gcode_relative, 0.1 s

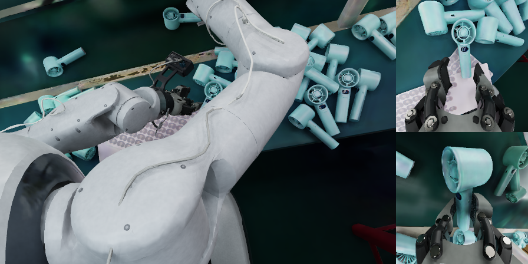R 590 -408 68, 51 -26 -82, 43 -75 50, 27. L 280 -238 104, 26 -46 -85, -69 -70 17, 40. Camera 12 -343 800, 24 14 -96, -15 -97 -18

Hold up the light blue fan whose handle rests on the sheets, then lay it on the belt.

T1 G91 G1 X-0.1 Y0.2 Z-2.9 A-0.9 B-0.2 C0.6 S10.2
T2 G91 G1 X-1.1 Y-1.2 Z-2.8 A-0.8 B1.0 C1.1 S41.2
